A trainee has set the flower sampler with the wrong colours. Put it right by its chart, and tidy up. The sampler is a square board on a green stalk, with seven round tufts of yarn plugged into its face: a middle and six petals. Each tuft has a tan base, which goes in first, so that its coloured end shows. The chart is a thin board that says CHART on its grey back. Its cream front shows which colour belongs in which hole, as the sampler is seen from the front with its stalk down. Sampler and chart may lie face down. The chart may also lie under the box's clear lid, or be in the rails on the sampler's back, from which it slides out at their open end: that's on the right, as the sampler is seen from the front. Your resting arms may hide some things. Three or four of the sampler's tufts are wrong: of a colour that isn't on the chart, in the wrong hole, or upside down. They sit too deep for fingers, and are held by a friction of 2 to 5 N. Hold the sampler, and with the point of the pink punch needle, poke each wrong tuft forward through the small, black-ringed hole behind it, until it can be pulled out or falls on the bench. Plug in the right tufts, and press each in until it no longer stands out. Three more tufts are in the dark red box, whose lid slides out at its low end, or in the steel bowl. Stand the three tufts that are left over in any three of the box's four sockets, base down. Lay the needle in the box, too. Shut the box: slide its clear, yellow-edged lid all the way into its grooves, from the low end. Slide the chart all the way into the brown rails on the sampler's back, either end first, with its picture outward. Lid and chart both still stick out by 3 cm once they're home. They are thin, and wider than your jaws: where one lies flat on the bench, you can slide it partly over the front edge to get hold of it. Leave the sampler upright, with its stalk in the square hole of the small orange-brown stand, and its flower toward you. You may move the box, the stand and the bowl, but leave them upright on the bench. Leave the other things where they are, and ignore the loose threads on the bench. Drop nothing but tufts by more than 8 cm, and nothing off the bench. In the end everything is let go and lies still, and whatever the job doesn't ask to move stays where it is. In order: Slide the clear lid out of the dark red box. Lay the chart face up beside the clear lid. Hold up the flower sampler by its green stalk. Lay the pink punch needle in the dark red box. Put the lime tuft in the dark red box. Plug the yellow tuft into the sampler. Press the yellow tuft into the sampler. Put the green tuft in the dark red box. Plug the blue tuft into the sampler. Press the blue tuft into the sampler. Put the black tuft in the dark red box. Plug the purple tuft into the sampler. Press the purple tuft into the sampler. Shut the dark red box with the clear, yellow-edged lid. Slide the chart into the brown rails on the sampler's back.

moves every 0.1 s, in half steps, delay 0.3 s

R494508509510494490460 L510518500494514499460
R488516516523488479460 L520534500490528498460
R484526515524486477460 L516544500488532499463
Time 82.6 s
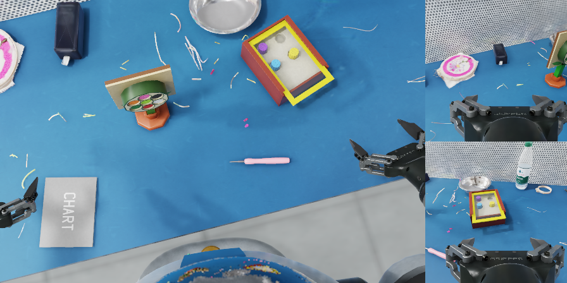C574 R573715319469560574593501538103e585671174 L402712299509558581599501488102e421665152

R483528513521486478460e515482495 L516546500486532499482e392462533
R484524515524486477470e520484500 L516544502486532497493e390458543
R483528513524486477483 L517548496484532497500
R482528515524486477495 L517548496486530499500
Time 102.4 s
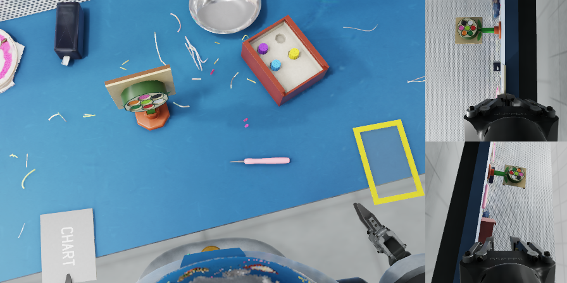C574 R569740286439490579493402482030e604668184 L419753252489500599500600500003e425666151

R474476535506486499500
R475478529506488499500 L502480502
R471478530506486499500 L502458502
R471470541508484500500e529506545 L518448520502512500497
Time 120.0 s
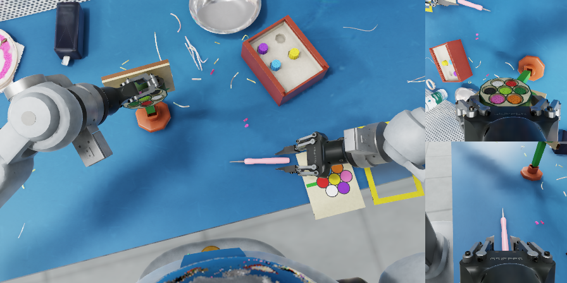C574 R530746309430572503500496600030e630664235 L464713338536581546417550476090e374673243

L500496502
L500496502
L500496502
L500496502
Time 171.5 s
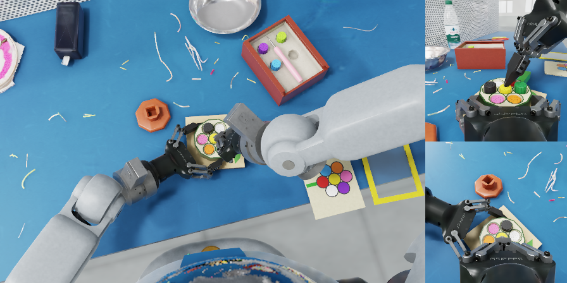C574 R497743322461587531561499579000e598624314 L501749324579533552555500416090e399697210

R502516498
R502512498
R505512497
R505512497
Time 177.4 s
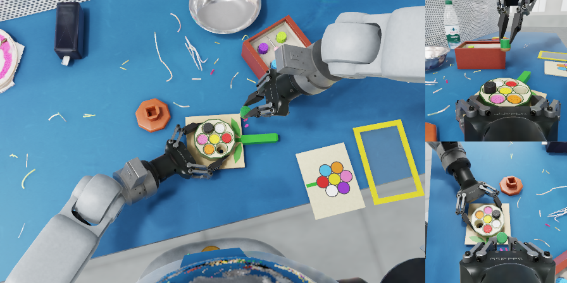C574 R514727333450586496493501600021e607600303 L501749324579533552555500416090e399697210

R548494570502482500490
R535498547500488498490
R535500547502488498490
R536498549500482500490
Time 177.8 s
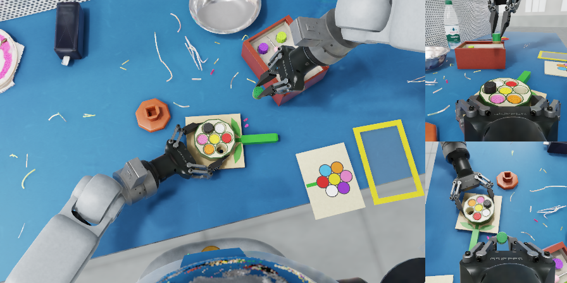C574 R521726343450586490481500598021e605599305 L501749324579533552555500416090e399697210

R547498566500482498490
R530498550502488498490
R530506548502488500490
R539512547500482500490
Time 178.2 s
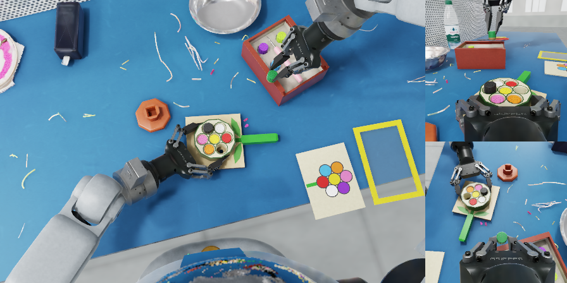C574 R529726352452586484469501595021e601601308 L501749324579533552555500416090e399697210

R544516561502482498490
R531510546502488498490
R521520533500494498490
R516528522500494500490
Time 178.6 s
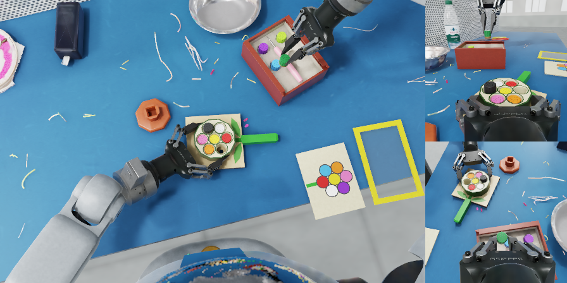C574 R535727360454586479459500591021e597605312 L501749324579533552555500416090e399697210

R513530517500494500490
R511522515
R507516514500496500490
R506512511
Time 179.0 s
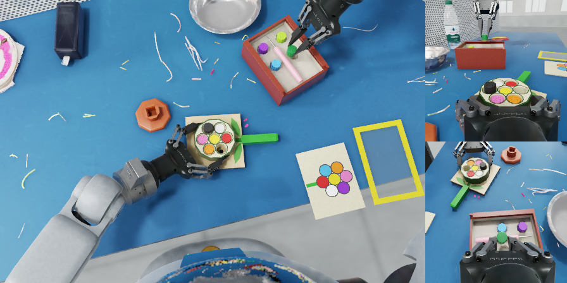C574 R540732368456587476452500588021e592612316 L501749324579533552555500416090e399697210

R504510509e502526502
R505508507500498500490e504524501
R503508507
R505508507500498500490
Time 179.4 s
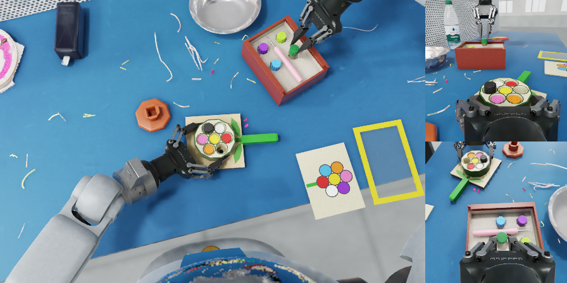C574 R542735370457587475450500586021e590617318 L501749324579533552555500416090e399697210

R503508507
R501504504
hold
hold
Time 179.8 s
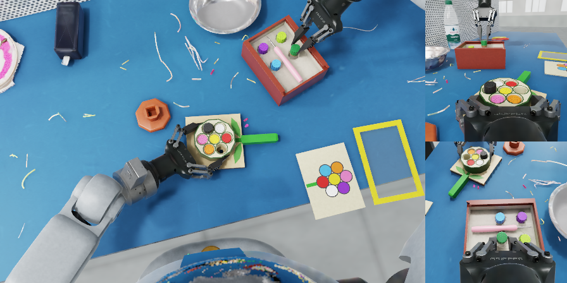C574 R543737371458587475449500586021e590620318 L501749324579533552555500416090e399697210

hold
R500504498
R502512498
R502510498
hold
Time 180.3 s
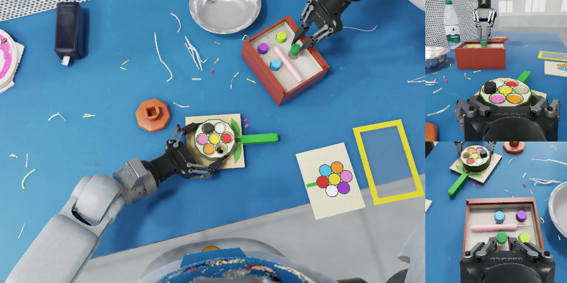C574 R543737372458587475448500586021e589621319 L501749324579533552555500416090e399697210

R500512502
R500524502
R500518498
R500506500e504512499
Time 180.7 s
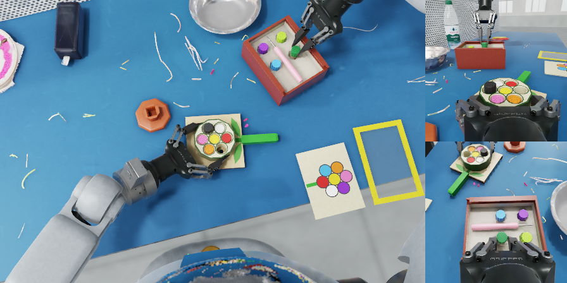C574 R543739371458587474449500586021e589622319 L501749324579533552555500416090e399697210

R500500500500498500514e507510497
R500500500500500502507
R502500500500500500505
hold
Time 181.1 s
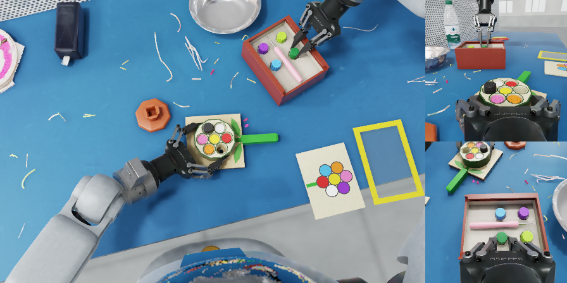C574 R543742371458587474448500585021e588625319 L501749324579533552555500416090e399697210

R495472497
R487442493
R474456486502502502500
R468488479
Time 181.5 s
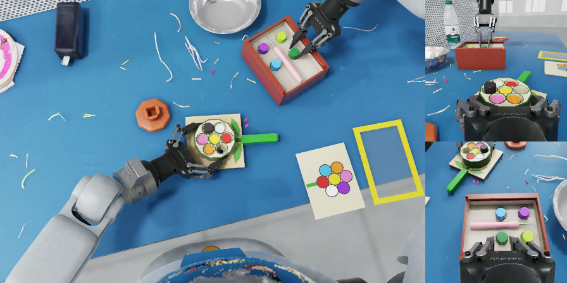C574 R543741371458587474448500585028e589625319 L501749324579533552555500416090e399697210

R472506471
R475502482498500500500
R482500490
R484500490
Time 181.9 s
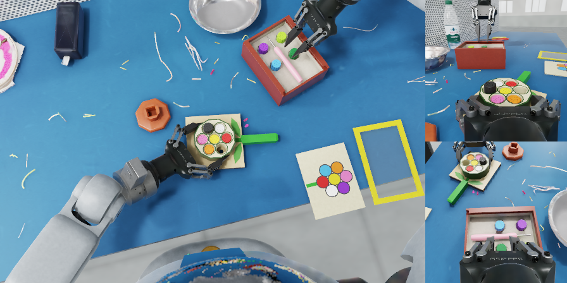C574 R538735368457587475449499586028e592619317 L501749324579533552555500416090e399697210

R486500491500502500500
R487500493
R490500492
R489500494
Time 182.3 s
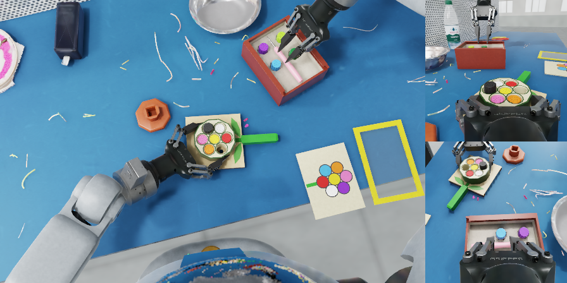C574 R535736366457587475450500587028e592618317 L501749324579533552555500416090e399697210

R491500494
R495500497
hold
hold
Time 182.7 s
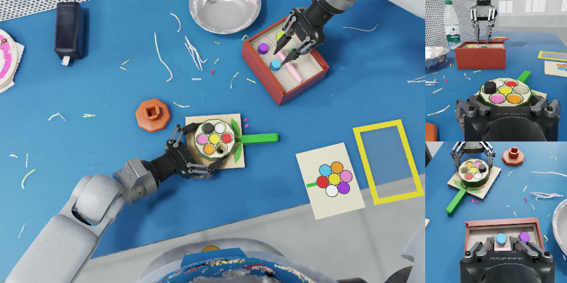C574 R533736365456587475451500587028e592617317 L501749324579533552555500416090e399697210

hold
R500512500
R500524500
R498534498
R500534498
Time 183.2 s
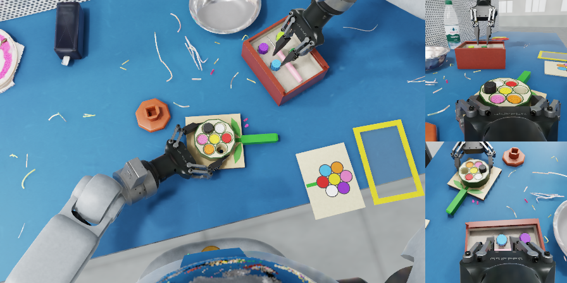C574 R532736364457587475451500587028e592617317 L501749324579533552555500416090e399697210

R500522498
R500508500
R500502500500500500472
R500502500500500500472
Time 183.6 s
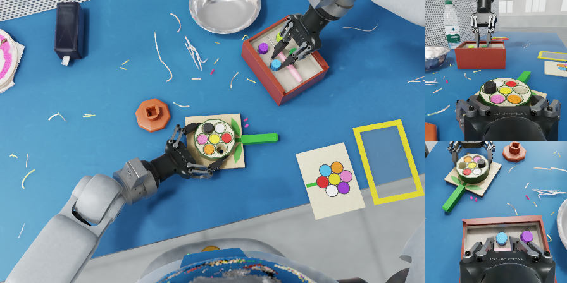C574 R532742364457587475451500587028e591620318 L501749324579533552555500416090e399697210

R500502500500500500481
R500502500500500500481
R500484500500500500481
R500468500
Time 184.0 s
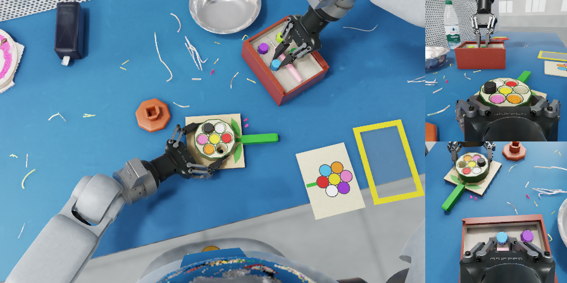C574 R532742364457587475451500587020e591620318 L501749324579533552555500416090e399697210

R498438498
R495420493
R482406480502502500490
R473402465
R463438447500502502490
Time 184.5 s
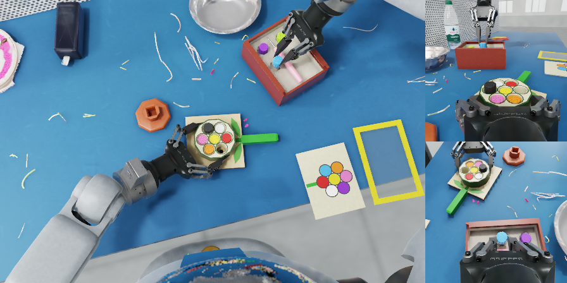C574 R532734364457587475451500587020e593615316 L501749324579533552555500416090e399697210

R460478438500504502490
R460498430498504502490
R461508434
R460518438498502500490
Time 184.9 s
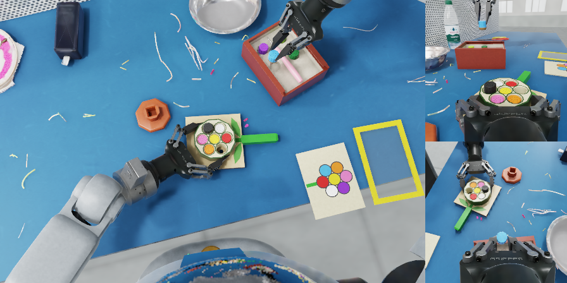C574 R527720357456587478454499589020e598604311 L501749324579533552555500416090e399697210

R463526436498504500490
R478514458
R478516458
R471526455500504500490
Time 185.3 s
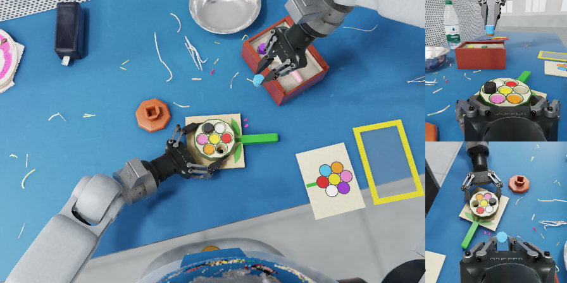C574 R519723345455587479457499590020e601603309 L501749324579533552555500416090e399697210

R463534435
R479522454
R478520458498502500490
R471528455
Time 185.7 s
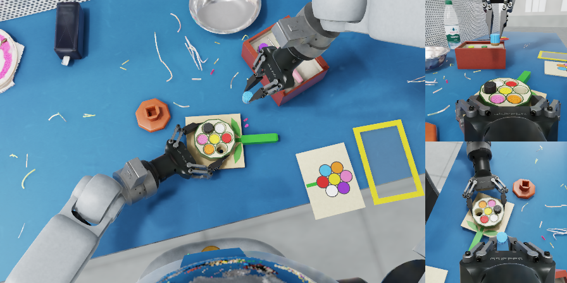C574 R513727337455587481459499591020e601604309 L501749324579533552555500416090e399697210

R465530437498502502490
R477518456
R481514465498502500490
R480516471
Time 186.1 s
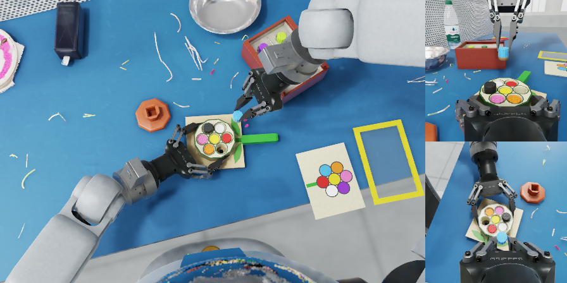C574 R508732329454587482461499592020e600606310 L501749324579533552555500416090e399697210

R479514467
R483512474498502502490
R486508479
R492508482
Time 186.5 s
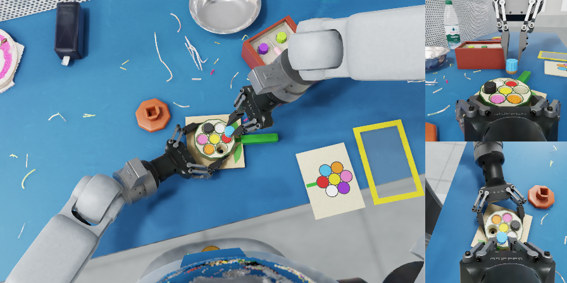C574 R504736322454587482462499593020e599608312 L501749324579533552555500416090e399697210

R491506486
R493504486
R493504486
R492504488
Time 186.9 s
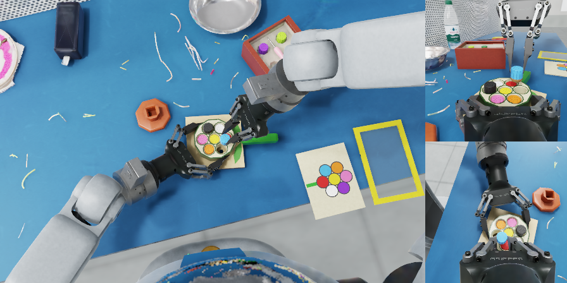C574 R502738319454587482463499593020e598610313 L501749324579533552555500416090e399697210

R492504488
R494502490
R497500495
hold
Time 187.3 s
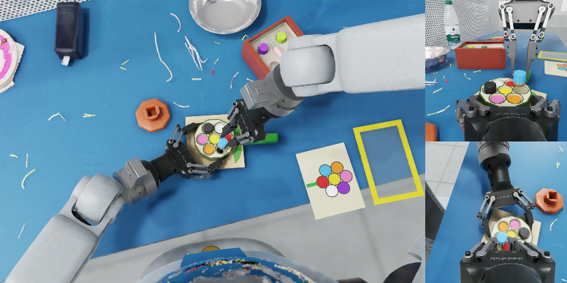C574 R501739317454587482463499593020e598611313 L501749324579533552555500416090e399697210

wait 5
R498504498
R498508498
R500506500
hold
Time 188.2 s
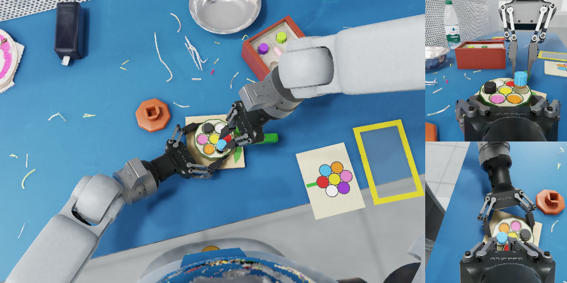C574 R500739317453587482463500593020e597611313 L501749324579533552555500416090e399697210

R500508502
R500516502
R500518500
R502516502
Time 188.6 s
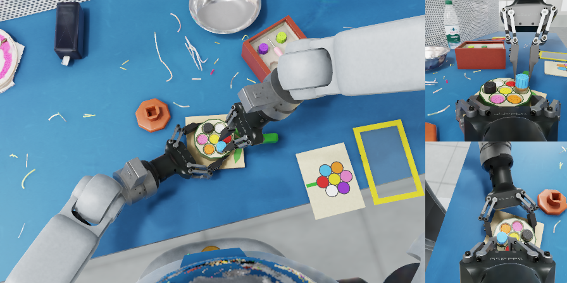C574 R500740316454587481463500593020e597612314 L501749324579533552555500416090e399697210

R500512500
R500512500
R500512500
R500514500
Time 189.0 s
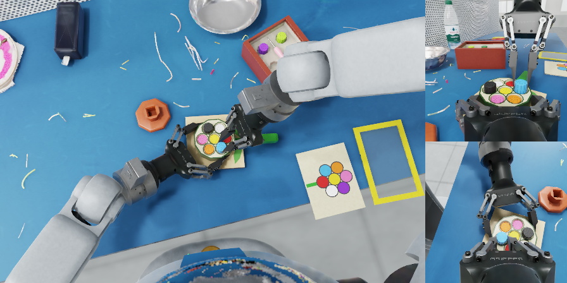C574 R500743316454587482463500593020e596613314 L501749324579533552555500416090e399697210

R500508500
R500504500
R500504500
R500504500
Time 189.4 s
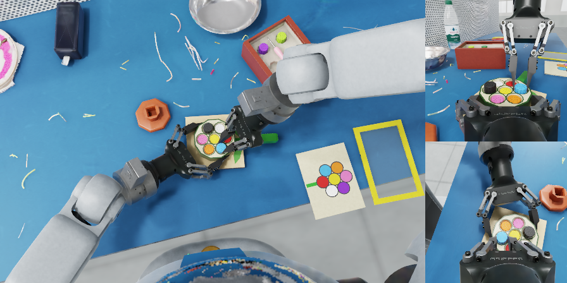C574 R500745316453587482463500593020e596615315 L501749324579533552555500416090e399697210

R500504500
R500504500
R500504500
R500504500
R500504500
R500504500
R500504500
R500504500
R500504500
R500502500500502500514
R500500500500502500511
R500500500500500500509
R502502500502500498508
R502484500502500498507
R504468501500500500506
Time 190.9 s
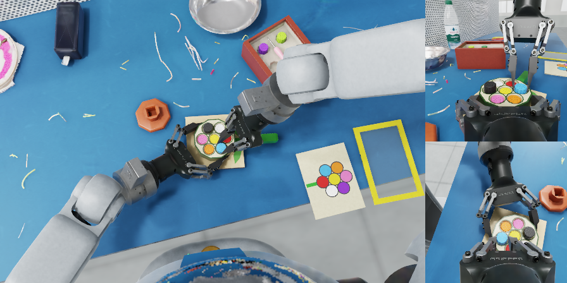C574 R500744316453586481463500593022e596614315 L501749324579533552555500416090e399697210

R502474498
R499490504
R500498500500500500471
R500498500500500500471
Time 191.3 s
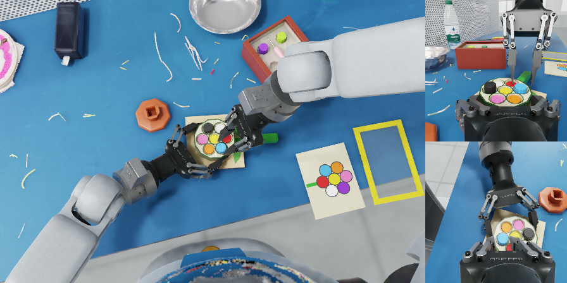C574 R500741316454587482463500593029e597613314 L501749324579533552555500416090e399697210

R500498500500500500482
hold
R500510500
R500518500
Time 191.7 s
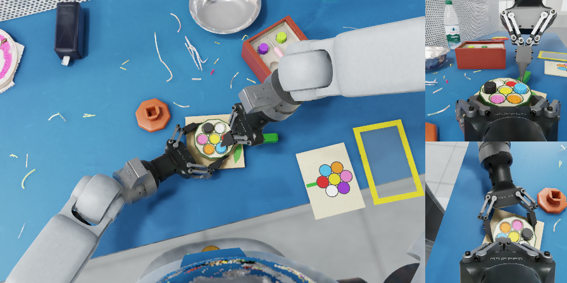C574 R500741316453587482464500593000e597612314 L501749324579533552555500416090e399697210

R500522500
R502514500
R502512500
R502514502
R502516500
